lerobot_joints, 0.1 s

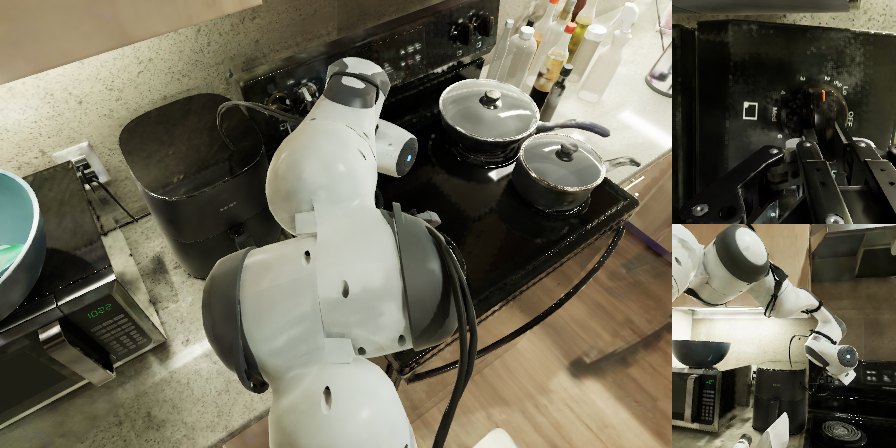R joints -4 35 -20 -91 117 132 -34, 831 -180 282, 91 33 -25, 23 11 97, 18. Camera 86 18 883, 55 -23 -80, -39 -92 0
{"j1.pos": -3.8, "j2.pos": 35.2, "j3.pos": -19.7, "j4.pos": -91.4, "j5.pos": 116.6, "j6.pos": 132.3, "j7.pos": -34.5, "grip.pos": 20}

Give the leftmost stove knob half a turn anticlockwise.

{"j1.pos": -1.0, "j2.pos": 35.7, "j3.pos": -21.9, "j4.pos": -90.6, "j5.pos": 112.4, "j6.pos": 135.0, "j7.pos": -45.4, "grip.pos": 0}
